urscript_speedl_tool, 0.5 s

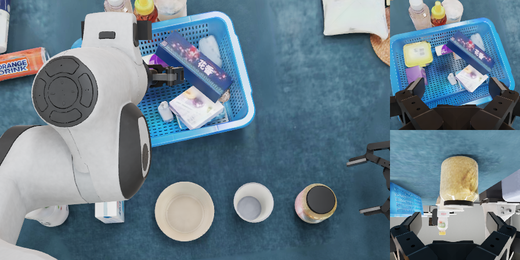R 310 921 168, -89 42 -16, 18 2 -98, 84. L -85 738 325, 14 88 45, 99 -13 -6, 85. Camera 1031, 0 96 29, 100 0 0

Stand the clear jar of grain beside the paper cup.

speedl(in_tool([-0.005, -0.001, -0.006, 0.00, 0.00, 0.01]), a=5) # right
rq_move(1) # right
speedl(in_tool([0.000, 0.000, 0.000, 0.00, 0.00, 0.00]), a=5) # left
rq_move(0) # left
